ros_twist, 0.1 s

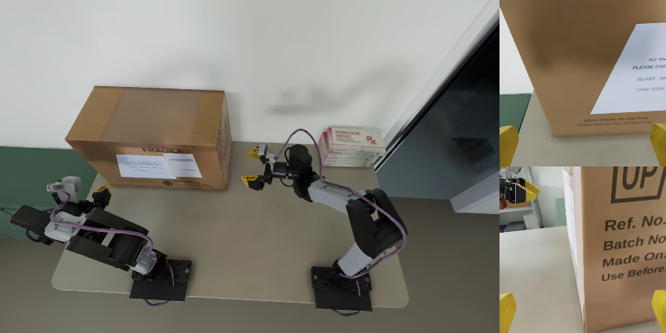R 316 25 224, 17 98 -12, 99 -17 -2, 94. L 220 549 205, 96 -3 -29, -4 -100 0, 93. Camera -128 6 938, 53 2 -85, 4 -100 1

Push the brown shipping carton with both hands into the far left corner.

right_twist: {linear: {x: 0.000, y: 0.006, z: -0.010}, angular: {x: 0.00, y: 0.00, z: 0.00}}
right_gripper: {position: 0.094}
left_twist: {linear: {x: 0.000, y: 0.000, z: 0.000}, angular: {x: 0.00, y: 0.00, z: 0.00}}
left_gripper: {position: 0.094}
